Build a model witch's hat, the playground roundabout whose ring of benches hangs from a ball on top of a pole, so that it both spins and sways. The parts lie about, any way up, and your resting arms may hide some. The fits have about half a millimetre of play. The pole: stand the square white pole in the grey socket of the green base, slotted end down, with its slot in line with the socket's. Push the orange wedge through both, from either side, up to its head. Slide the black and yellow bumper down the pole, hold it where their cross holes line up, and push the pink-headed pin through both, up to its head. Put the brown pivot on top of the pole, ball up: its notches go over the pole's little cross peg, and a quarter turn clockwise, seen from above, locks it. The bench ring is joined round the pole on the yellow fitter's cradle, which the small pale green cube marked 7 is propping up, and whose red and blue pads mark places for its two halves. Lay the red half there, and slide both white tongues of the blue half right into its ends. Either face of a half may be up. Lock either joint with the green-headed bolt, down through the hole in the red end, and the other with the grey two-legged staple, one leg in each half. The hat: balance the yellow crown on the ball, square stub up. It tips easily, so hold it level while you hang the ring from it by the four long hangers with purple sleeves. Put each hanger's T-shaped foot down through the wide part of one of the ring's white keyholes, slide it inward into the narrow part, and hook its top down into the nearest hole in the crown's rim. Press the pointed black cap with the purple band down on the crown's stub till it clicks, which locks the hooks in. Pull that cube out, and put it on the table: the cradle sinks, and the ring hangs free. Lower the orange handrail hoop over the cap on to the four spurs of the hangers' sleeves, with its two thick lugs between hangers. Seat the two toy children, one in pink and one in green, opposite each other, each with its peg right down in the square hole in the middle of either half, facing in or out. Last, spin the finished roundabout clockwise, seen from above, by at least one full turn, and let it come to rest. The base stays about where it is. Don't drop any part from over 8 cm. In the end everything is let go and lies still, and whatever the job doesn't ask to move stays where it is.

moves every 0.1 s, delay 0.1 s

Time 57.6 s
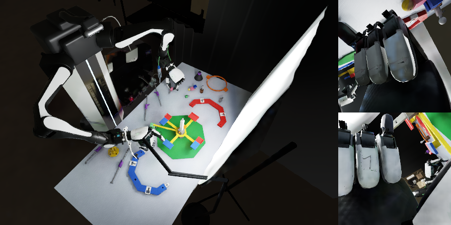C556 R477727354555582517421558477095 L506749471463577448582501443017

R465502509490495508500 L505500498
R464501513490493507500 L505500498
R469500512491494506500 L505500498
R469500513491494506500 L505500498
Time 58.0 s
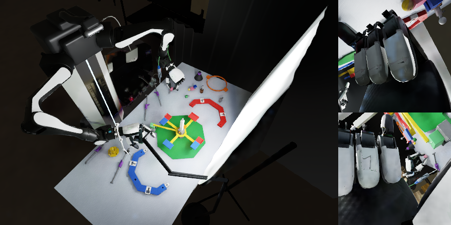C556 R465728359546588509419546463095 L506749471463577448582501443017

R468499517490493507500 L505500498
R470500516491493506500 L505500498
R471508514491493506500 L505500498
R473515510490492506500 L505500498
